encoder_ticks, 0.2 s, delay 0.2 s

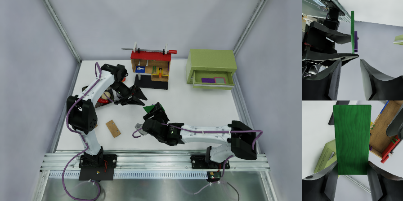R joints 74 82 52 -15 51 -73, 232 -28 193, 87 23 -44, 30 45 84, 52. L joints -20 106 94 -85 47 -96, 260 58 217, -32 -67 -67, 95 -25 -19, 36. Camera -174 2 951, 51 1 -86, 1 -100 -1
2892,2982,2636,1880,2623,1216,52,1823,3252,3114,1077,2588,952,36

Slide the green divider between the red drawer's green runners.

2892,2981,2636,1880,2623,1216,11,1797,3249,3079,1143,2585,905,36
